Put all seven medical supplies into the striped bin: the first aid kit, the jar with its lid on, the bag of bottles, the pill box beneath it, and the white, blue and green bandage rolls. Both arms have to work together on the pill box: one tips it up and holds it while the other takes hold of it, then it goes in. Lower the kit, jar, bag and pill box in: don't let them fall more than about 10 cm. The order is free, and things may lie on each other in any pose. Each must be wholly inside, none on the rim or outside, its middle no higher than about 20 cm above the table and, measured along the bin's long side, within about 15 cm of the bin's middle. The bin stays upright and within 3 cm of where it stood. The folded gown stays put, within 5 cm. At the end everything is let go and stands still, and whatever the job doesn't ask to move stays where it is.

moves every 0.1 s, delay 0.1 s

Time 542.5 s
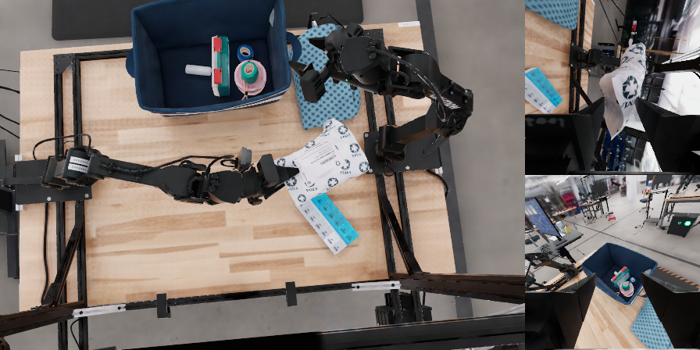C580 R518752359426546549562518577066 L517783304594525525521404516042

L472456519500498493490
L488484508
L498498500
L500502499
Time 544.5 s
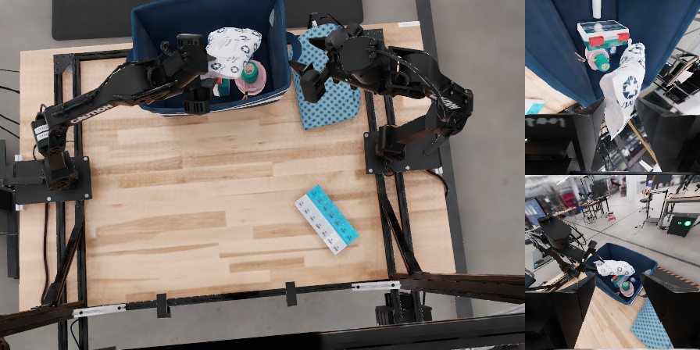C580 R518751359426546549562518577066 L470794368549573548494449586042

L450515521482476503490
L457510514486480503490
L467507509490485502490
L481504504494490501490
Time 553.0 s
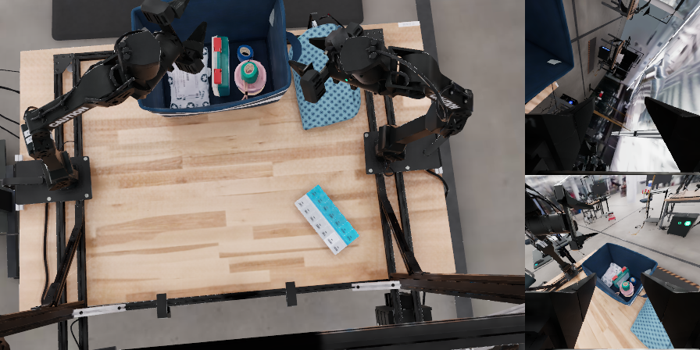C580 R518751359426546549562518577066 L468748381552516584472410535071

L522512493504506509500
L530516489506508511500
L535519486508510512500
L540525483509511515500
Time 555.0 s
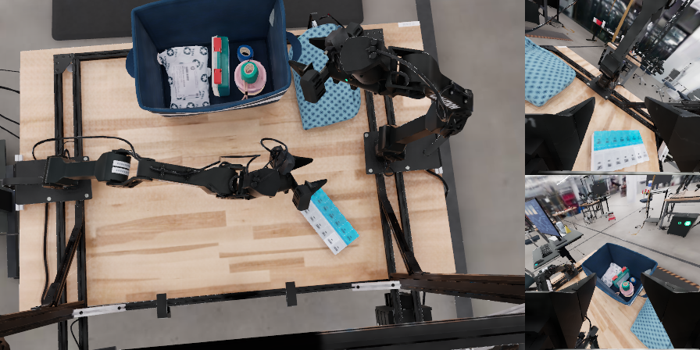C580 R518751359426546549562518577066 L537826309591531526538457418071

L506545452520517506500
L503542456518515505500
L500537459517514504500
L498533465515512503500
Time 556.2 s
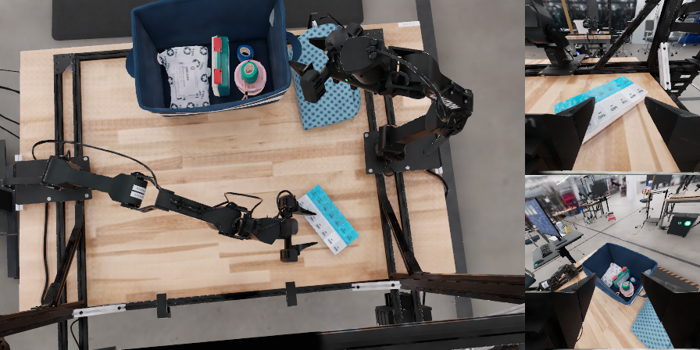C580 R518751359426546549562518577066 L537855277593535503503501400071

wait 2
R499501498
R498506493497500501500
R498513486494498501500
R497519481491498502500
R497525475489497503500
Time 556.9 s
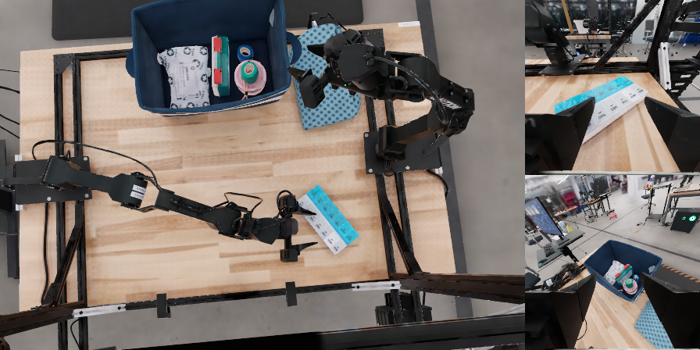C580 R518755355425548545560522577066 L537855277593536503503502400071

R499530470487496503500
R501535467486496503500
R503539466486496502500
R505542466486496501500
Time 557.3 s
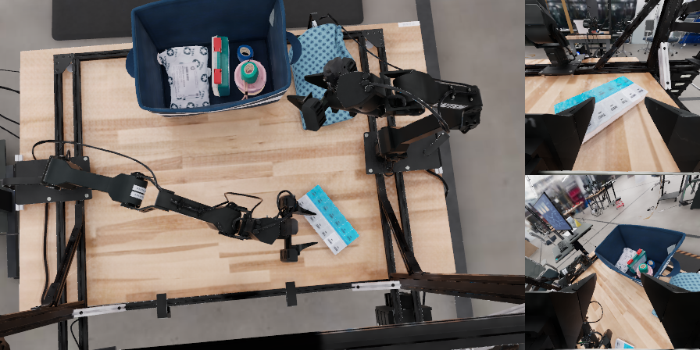C580 R518767343421552532555538574066 L537855277593536503503502400071

R507544467486496501500
R509544470486497500500
R510542473487498500500
R511539477489498500500
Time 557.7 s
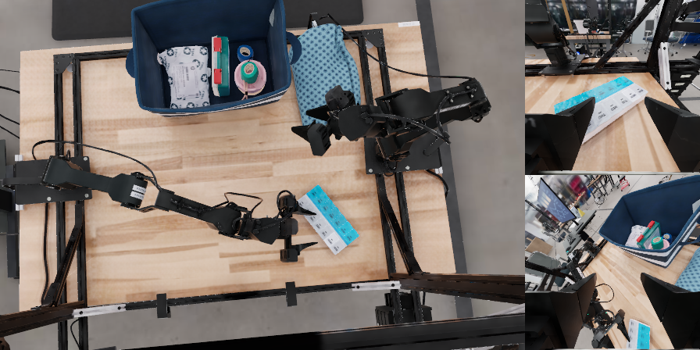C580 R521785330419556518551552568066 L537855277593536503503502400071

R510533482491498499500
R507525487494499499500
R504514492496499500500
R502506497
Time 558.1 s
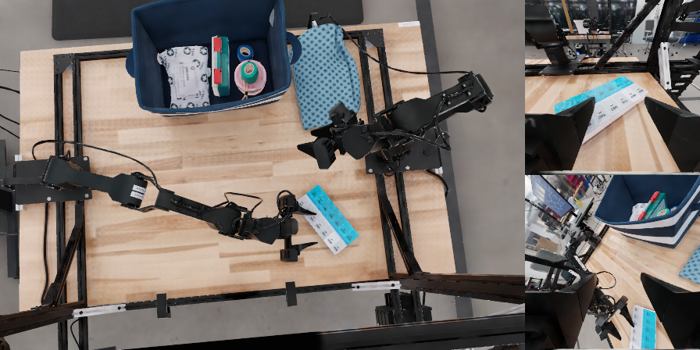C580 R524796323419558510550559563066 L537855277593536503503502400071

hold
hold
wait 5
R500504496499500499500
R500513487496498499500
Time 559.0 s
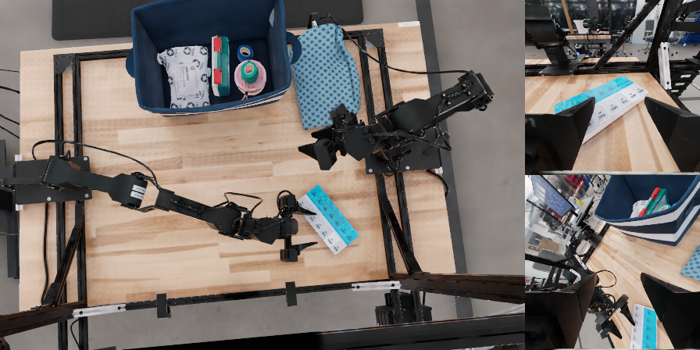C580 R525797322419558509550560563066 L537855277593536503503502400071

R501528475492495498500
R505542464488493496500
R511553457485492494500
R518561454483491492500
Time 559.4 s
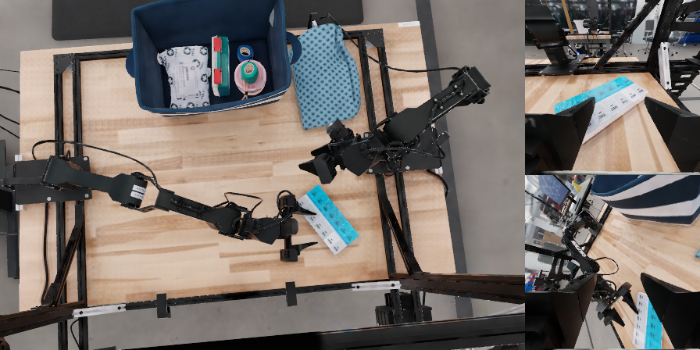C580 R526810312421561496548565558066 L537855277593536503503502400071

R525566456483490490500
R532567461484491489500
R536564468485492488500
R537559475488493488500
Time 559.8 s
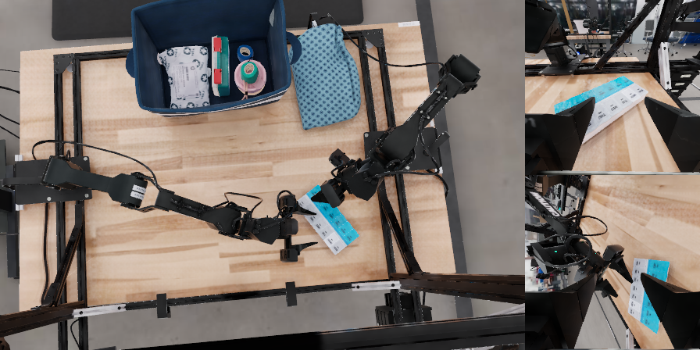C580 R537836295432568472551571549066 L537855277593536503503502400071

R534549483490494489500
R527537490493495492500
R516523496496497495500
R506509498
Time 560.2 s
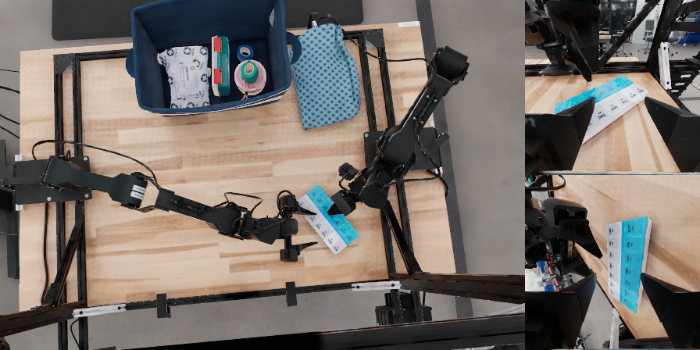C580 R550854289444572459556570544066 L537855277593536503503502400071

hold
hold
hold
hold
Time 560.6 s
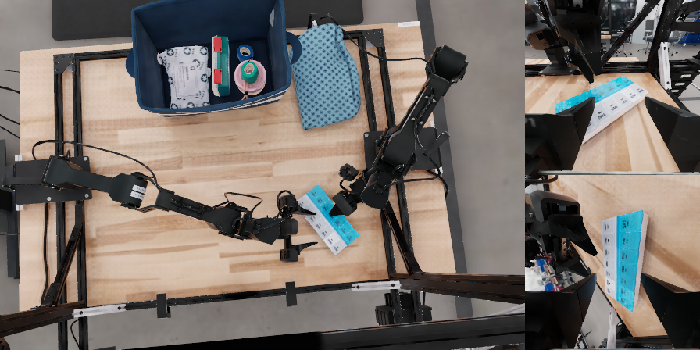C580 R551855289445572458557570544066 L537855277593536503503502400071

hold
L499500500500500500460
L499500500499500500460
L500501500500500500460
L500499500500500500460
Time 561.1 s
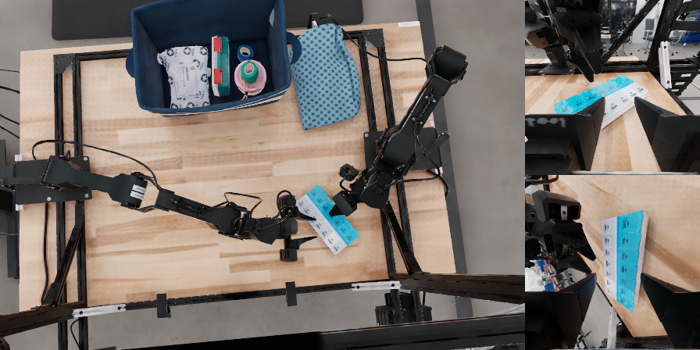C580 R551855289445572458557570544066 L537856277593536503503502400035

L500498500500500500471
L500501500500500500488
hold
hold
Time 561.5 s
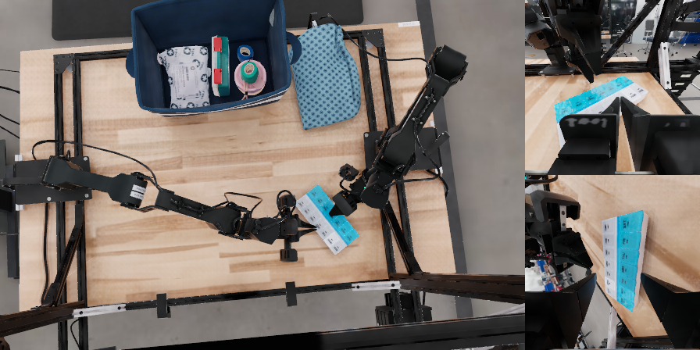C580 R551855289445572458557570544066 L537855277593535503503502400000

hold
L503505502
L505510504
L506512506
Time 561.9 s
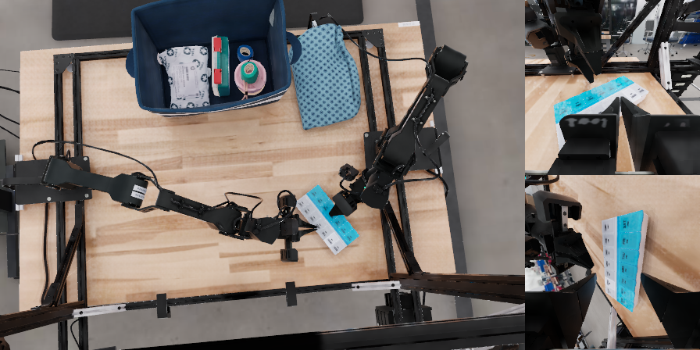C580 R551855289445572458557570544066 L538856278593535503503502400000

L506511506
L505508504
L503508502
L502509501
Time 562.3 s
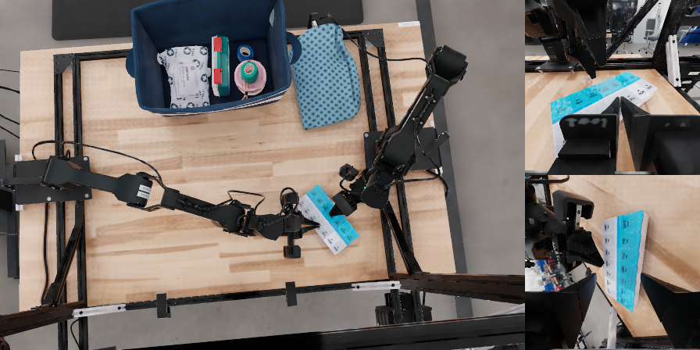C580 R551855289445572458557570544066 L540861280593536503503502400000

L501508501
L501506501
L500506500
L500506500
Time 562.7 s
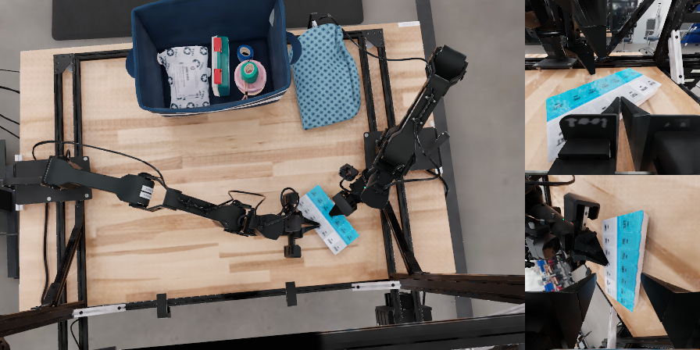C580 R551855289445572458557570544066 L540863280594535503503501400000

L498507499
L497508498
L497507498
L497509498
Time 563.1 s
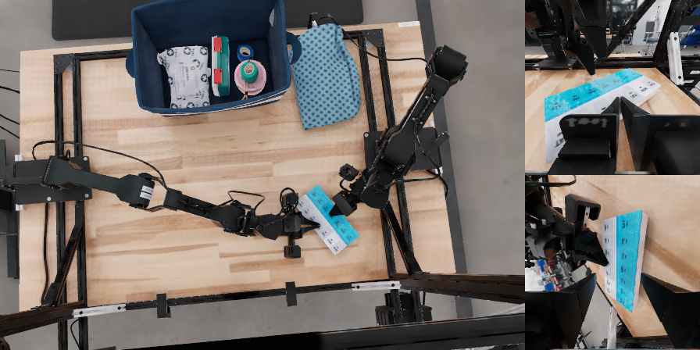C580 R551855289445572458557570544066 L540863280594534503503501400000

L496508498
L496508498
L496508498
L495508497
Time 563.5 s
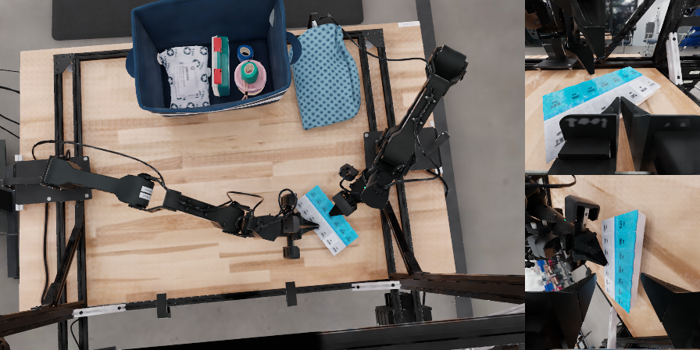C580 R551855289445572458557570544066 L539863279594533504503501400000

L496507498
L496507497
L496507498
L495507497
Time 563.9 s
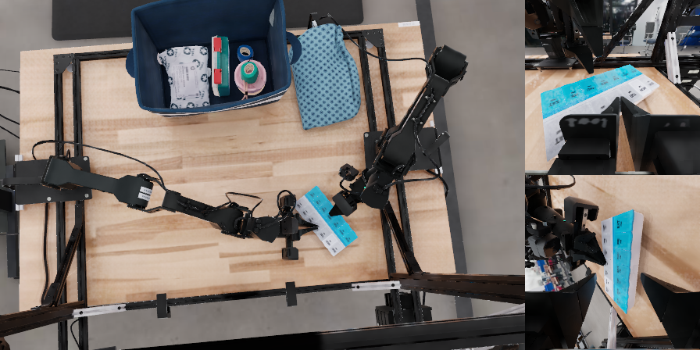C580 R551855289445572458557570544066 L538863279594533504503501400000

L495508498
L496508498
L496507498
L497506499
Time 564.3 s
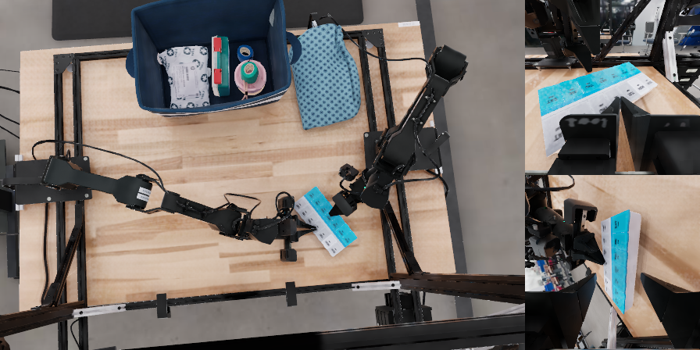C580 R551855289445572458557570544066 L537864278594533503503501400000

L498507499
L498507500
L499505500
L498506500
L499504500
L499505500
L499503500
L499504501
L499503501
L500503501
L500503500
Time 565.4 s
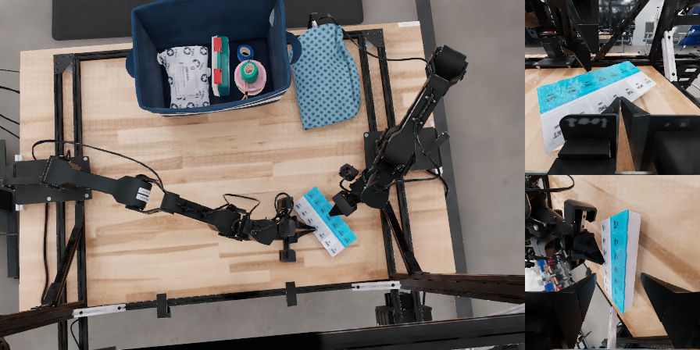C580 R551855289445572458557570544066 L537864277594533503503501400000

L500503500
L499503500
L499503500
L499502500
L500502501
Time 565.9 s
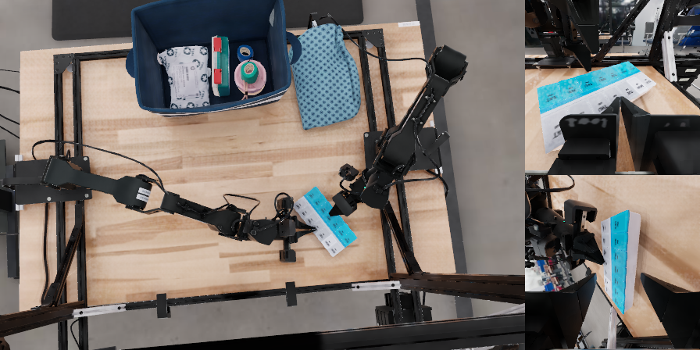C580 R551855289445572458557570544066 L537864277594533503503501400000

L500502501
hold
R503502501499500501500 L500503500
R505504502498499503500 L500503500
R501508499497499503500 L499502500
R495510495497500503500
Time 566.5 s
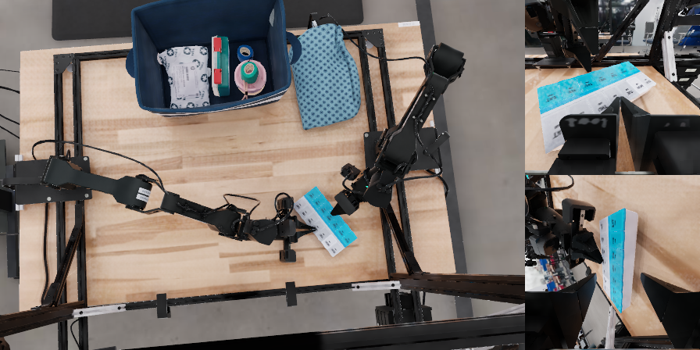C580 R552856289443570456555572543066 L537864277594533503503501400000

R493509494498500503500 L500502501
R493509494 L500502501
R492510494499499501500
R491509493499499502500 L500502501
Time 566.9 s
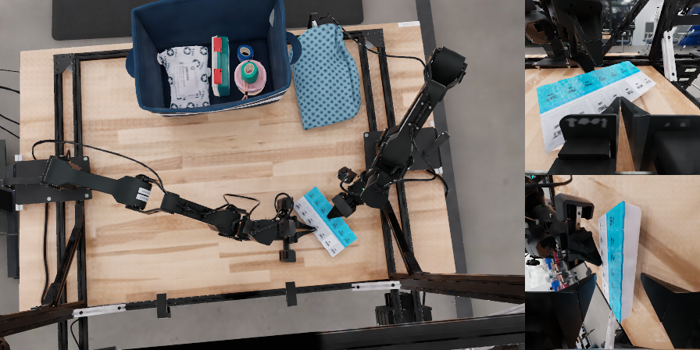C580 R549860287441567454553574541066 L537864277594533503503501400000

R493507494 L499502500
R494507495 L500503501
R494507496 L500503501
R496504497500500500460
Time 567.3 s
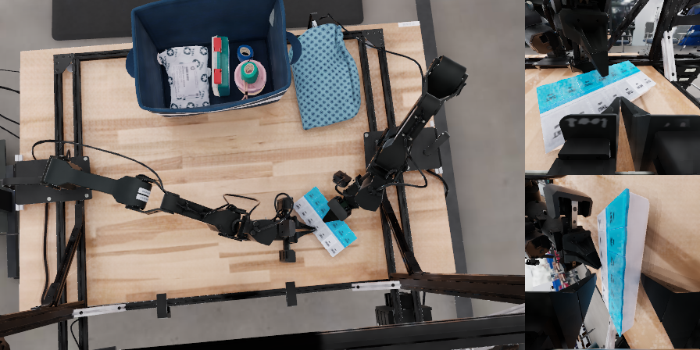C580 R546863284441566453552575541066 L537864277594533503503501400000

R499501499500500500460 L499502500
R501501500500500500460
R499499499499500501460 L500503503
R500500499500500500460 L500502501
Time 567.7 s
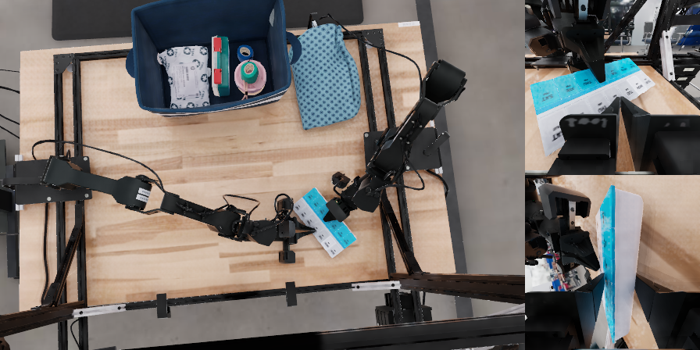C580 R546864284441566454552575541041 L537864276594533502502501400000

R500500500500500500460 L500502501
R499497499 L497498500
R499497500 L495496498
R500497500 L495494497
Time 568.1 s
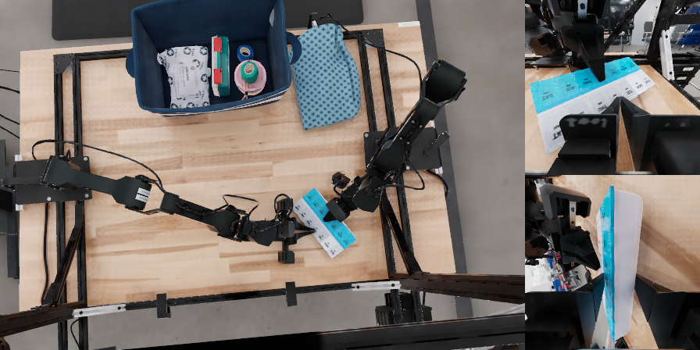C580 R546864284441566453552575541040 L536864276594534502502501400000

R501493500 L494491496
R500487500 L493487494500500500500
R500484500 L492485493
R500485500 L493481493
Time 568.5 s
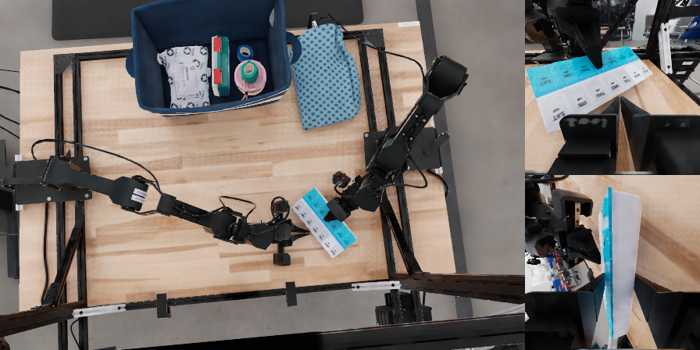C580 R546860284441566453551575541039 L532865274593538503502503400000

R500485499 L493482493
R500484499 L493482493
R499489500 L496486496
R500496500 L499490499
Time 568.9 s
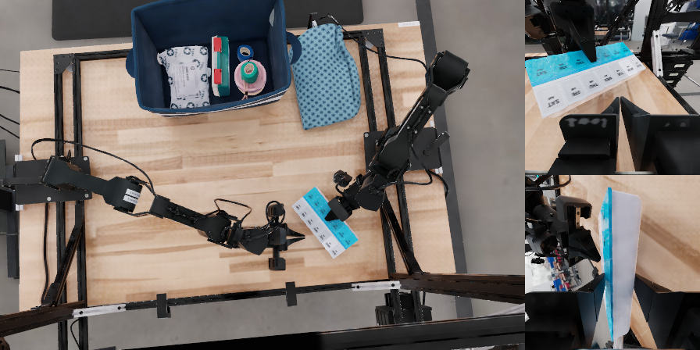C580 R546855284441566453551575541039 L529861271593537503502503400000

L501491500
L501491500
L502492500
L502492501
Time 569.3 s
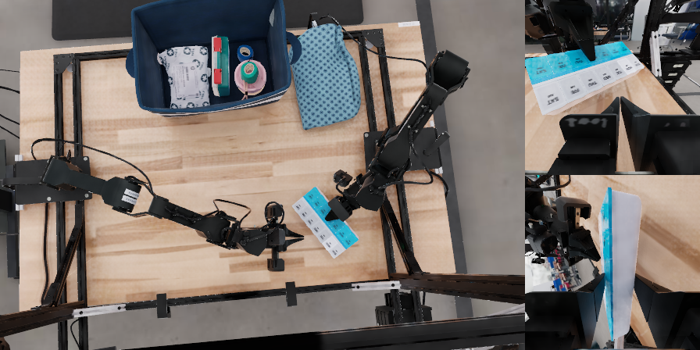C580 R546854284441566453551575541039 L529860271593537503502503400000

L501494500
L501497500
L501498500
hold
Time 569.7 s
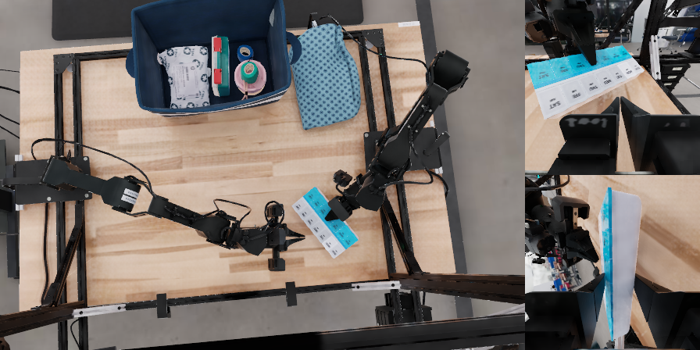C580 R546854284441566453551575541039 L529858271593536503502502400000

hold
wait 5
R499493499498502499490
R497476498493508498490
R496454499486515496490
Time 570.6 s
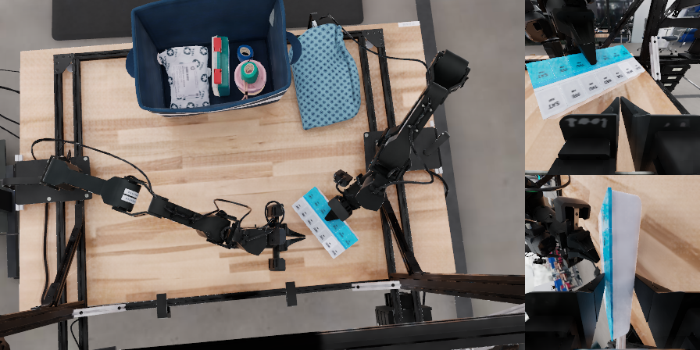C580 R545852284440565453553576538039 L529858271593536503502502400000

R498442503483518495490
R500445508483516495490
R502462508488511497490
R501484504495505499490
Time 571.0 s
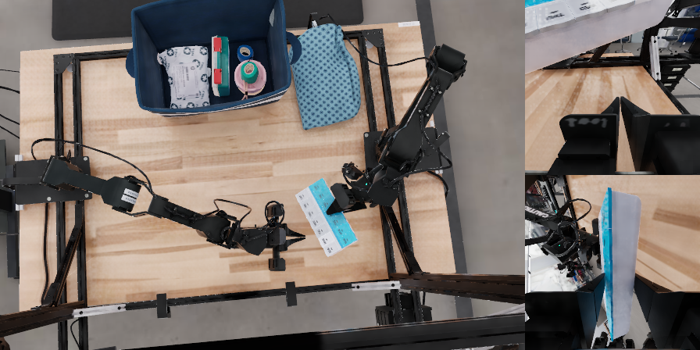C580 R544832285433559454562578509039 L529858271593536503502502400000

R500497501
hold
hold
hold
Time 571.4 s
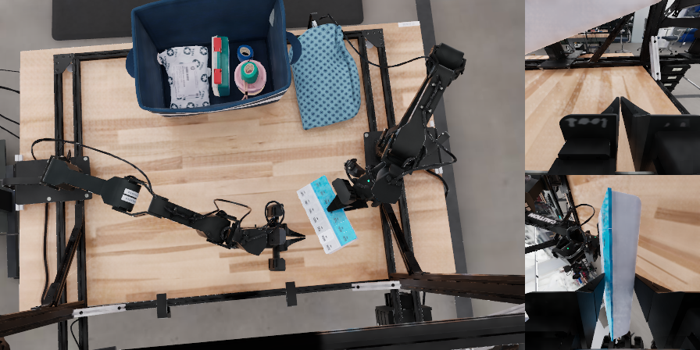C580 R544829286432558455563578505039 L529858271593536503502502400000

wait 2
R498498501
R492493504501503501490
R483485508502507503490
R475477513503510504490
R467471520504513505490
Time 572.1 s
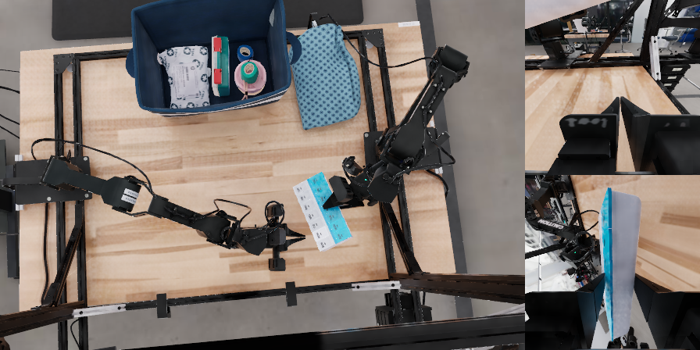C580 R540825288428557460561579502039 L529858271593536503502502400000

R462466526506516505490
R458463533507518505490
R456460541508520505490
R456458550509521505490
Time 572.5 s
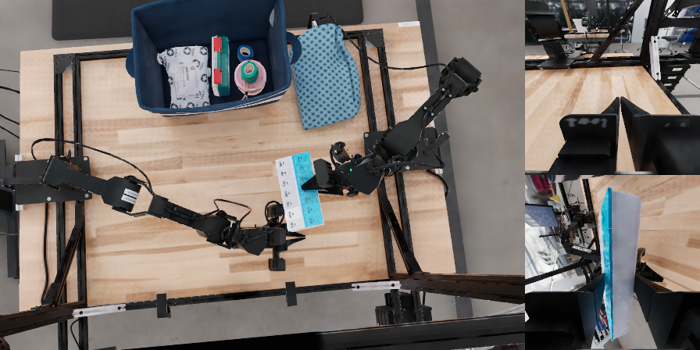C580 R524812299418554482555583496039 L529858271593536503502502400000

R457457557510522504490
R461458564510523503490
R466459569511523502490
R473460573511523501490
